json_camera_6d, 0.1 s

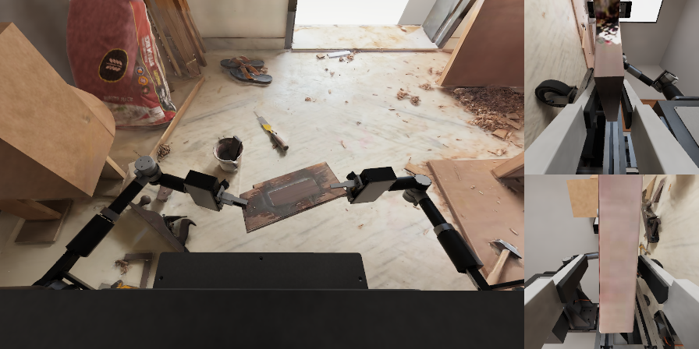R 215 49 699, -99 9 -7, -1 52 86, 50. L -55 86 665, 95 27 -14, 2 -51 -86, 19. Base. Camera 954, 1 -51 -86
{"right": {"position": [0.215, 0.049, 0.699], "rotation": [-0.115, -0.851, 0.512, -0.009, 0.516, 0.857], "gripper": 0.050}, "left": {"position": [-0.055, 0.086, 0.665], "rotation": [0.300, -0.818, 0.490, 0.017, -0.509, -0.861], "gripper": 0.019}, "base": [0.000, 0.000, 0.000]}

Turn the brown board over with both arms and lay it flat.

{"right": {"position": [0.215, 0.045, 0.693], "rotation": [-0.112, -0.854, 0.509, -0.006, 0.512, 0.859], "gripper": 0.011}, "left": {"position": [-0.054, 0.085, 0.662], "rotation": [0.302, -0.828, 0.472, 0.006, -0.494, -0.870], "gripper": 0.000}, "base": [0.000, 0.000, 0.000]}
